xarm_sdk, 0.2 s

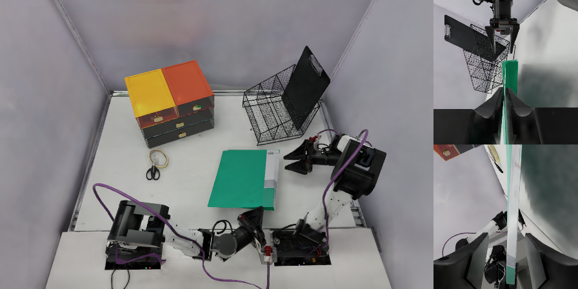R 279 -284 124, 29 88 -37, -38 -25 -89, 48. L 69 -146 173, 53 -85 -3, -41 -23 -88, 2. Camera -162 9 970, 53 -1 -85, -2 -100 0
right.set_servo_cartesian([278.8, -283.7, 123.9, -112.6, 14.9, -24.5])
right.set_gripper_position(448)
left.set_servo_cartesian([68.7, -146.0, 173.4, -91.6, -27.9, -147.2])
left.set_gripper_position(18)

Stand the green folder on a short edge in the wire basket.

right.set_servo_cartesian([277.3, -279.9, 126.1, -112.5, 15.8, -23.9])
right.set_gripper_position(453)
left.set_servo_cartesian([69.1, -140.6, 191.6, -88.2, -31.6, -148.5])
left.set_gripper_position(0)
